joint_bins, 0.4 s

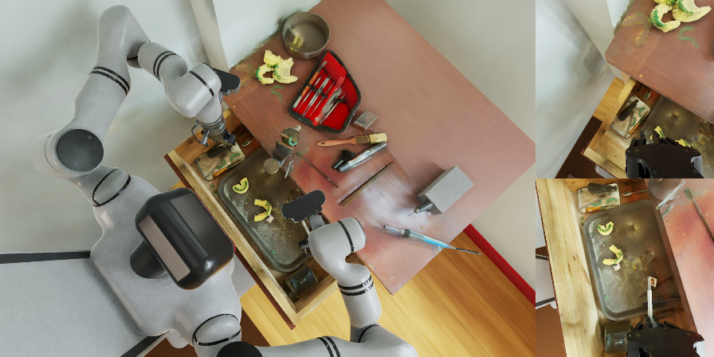R joints 52 83 -114 -109 -106 -107 174, 265 -168 -12, 0 2 -100, 97 -24 0, 7. L joints -57 -74 113 117 94 110 -291, 241 195 31, 1 5 -100, 51 -86 -4, 20. Camera 162 -106 842, 13 16 -98, 77 -64 0

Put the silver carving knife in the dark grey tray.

119 155 97 112 98 137 171 0 128 128 128 128 128 128 128 84
